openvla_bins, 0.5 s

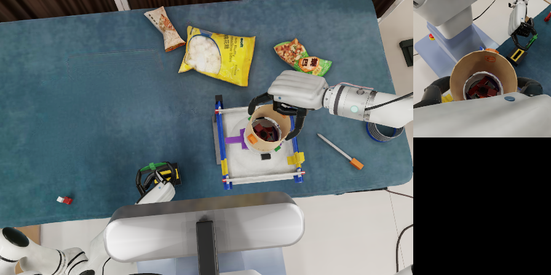R 140 -28 770, -38 68 63, -81 -57 14, 87, tips -2 80 137, -11 156 146, -18 69 92, -34 75 80, -50 77 69. L -149 89 989, -23 -65 72, 96 -28 6, 73, tips 1 84 133, 16 147 147, 21 69 88, 37 74 78, 53 78 69. Camera 1119, 0 -23 -97

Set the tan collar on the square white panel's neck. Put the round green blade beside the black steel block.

128 128 128 128 128 128 100 128 128 128 128 128 128 128 128 128 128 128 128 128 128 128 137 137 150 135 125 138 64 128 128 128 128 128 128 128 128 128 128 128 128 128 128 128
